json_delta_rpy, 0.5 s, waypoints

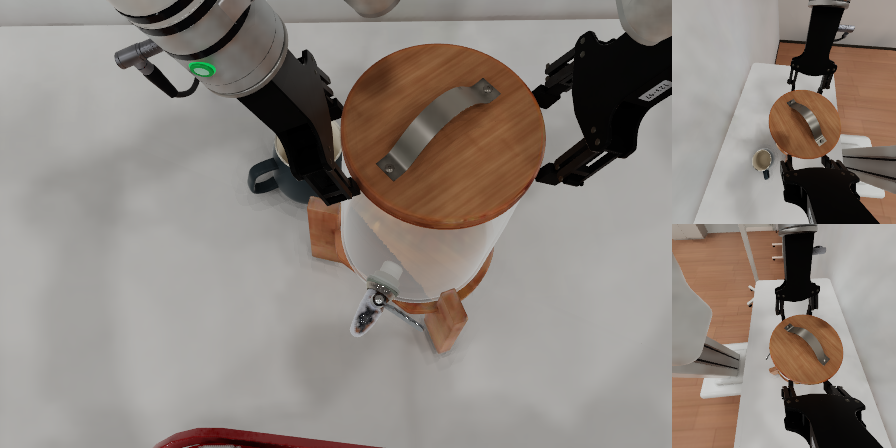R 350 -185 316, 3 38 -92, 100 -9 -1, 59. L 351 -22 314, 3 -38 -92, -100 -8 0, 59. Camera 104 -4 770, 38 -3 -93, -8 -100 0

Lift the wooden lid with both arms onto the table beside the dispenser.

{"right": {"position": {"x": -1.4, "y": 20.3, "z": 40.5}, "rotation": {"roll": 2.0, "pitch": -0.4, "yaw": 1.1}}, "left": {"position": {"x": -2.3, "y": -20.3, "z": 40.8}, "rotation": {"roll": -2.3, "pitch": -0.2, "yaw": -0.4}}}
